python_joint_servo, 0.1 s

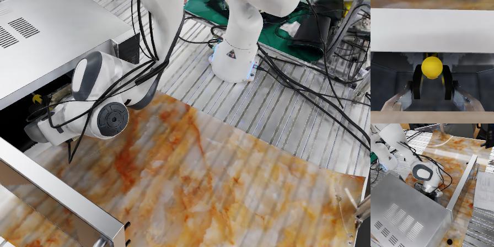R joints -10 35 -6 -109 -67 125 -1, 556 -317 88, -14 -79 -60, 99 -16 -1, 26. Camera 890 200 784, -57 -22 -79, -50 86 13
arm.servo_j([-0.177, 0.602, -0.106, -1.904, -1.176, 2.177, -0.022])
arm.gripper.move(0.026)

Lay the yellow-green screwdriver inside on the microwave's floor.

arm.servo_j([-0.165, 0.672, -0.118, -1.833, -1.215, 2.173, -0.007])
arm.gripper.move(0.000)
